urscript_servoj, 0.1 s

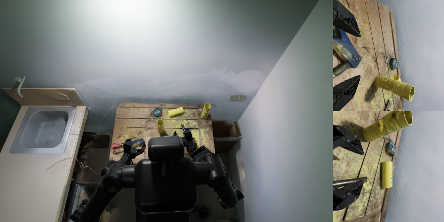R joints 23 -24 18 -127 -18 29 -13, 410 -129 57, 84 25 -48, 29 -96 1, 69. L joints 43 36 -4 -133 23 17 8, 343 184 70, 83 -30 -47, -34 -94 0, 94. Camera -161 2 1396, 48 -2 -87, -5 -100 0
servoj([0.3998, -0.4254, 0.3075, -2.2091, -0.3228, 0.5120, -0.2266]) # right
rq_move(69) # right
servoj([0.7543, 0.6240, -0.0769, -2.3280, 0.4037, 0.2968, 0.1340]) # left
rq_move(1) # left

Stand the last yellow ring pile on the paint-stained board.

servoj([0.3680, -0.3731, 0.4446, -2.2039, -0.2316, 0.5284, -0.2350]) # right
rq_move(68) # right
servoj([0.7575, 0.6250, -0.0718, -2.3290, 0.4057, 0.2949, 0.1326]) # left
